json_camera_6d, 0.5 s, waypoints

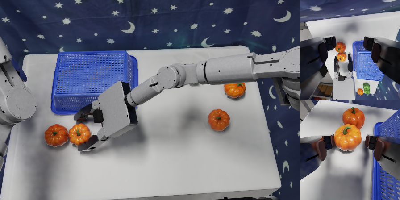R -259 124 1024, -69 42 59, -21 -90 39, 101. L -446 -24 907, 6 51 86, 7 -86 51, 101. Camera 1018, 0 -40 -92
{"right": {"position": [-0.259, 0.124, 1.024], "rotation": [-0.690, -0.151, -0.708, -0.206, -0.897, 0.392], "gripper": 0.101}, "left": {"position": [-0.446, -0.024, 0.907], "rotation": [-0.996, -0.031, 0.083, 0.069, -0.858, 0.509], "gripper": 0.101}}

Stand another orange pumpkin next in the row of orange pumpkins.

{"right": {"position": [-0.224, 0.095, 0.968], "rotation": [-0.729, -0.188, -0.658, -0.159, -0.889, 0.429], "gripper": 0.101}, "left": {"position": [-0.445, -0.023, 0.909], "rotation": [-0.996, -0.024, 0.084, 0.064, -0.858, 0.510], "gripper": 0.101}}
